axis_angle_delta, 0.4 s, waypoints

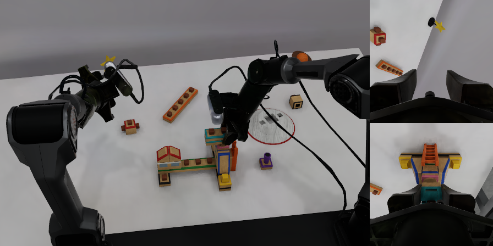R 291 -41 141, 0 34 -94, -100 0 0, 31. L 404 259 237, 84 -19 -51, 54 37 76, 44. Camera -489 151 1047, 68 -7 -73, -11 -99 0

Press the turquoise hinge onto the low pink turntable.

right position: 0.1 -0.1 -0.3; rotation: -0.29 -0.52 -0.80 0.4; gripper: 0.0
left position: 0.0 0.0 0.0; rotation: -0.01 0.38 0.92 0.1; gripper: 4.4
